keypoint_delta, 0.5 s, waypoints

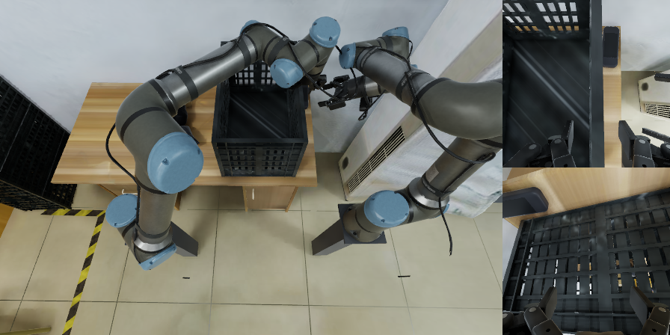R 270 758 688, -78 57 25, -30 0 -95, 88. L 177 696 657, 0 96 29, 100 0 -1, 57. Camera 992, -1 90 44, 100 1 0

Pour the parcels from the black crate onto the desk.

R500500500500500500500500500 L461433465498492521507492522
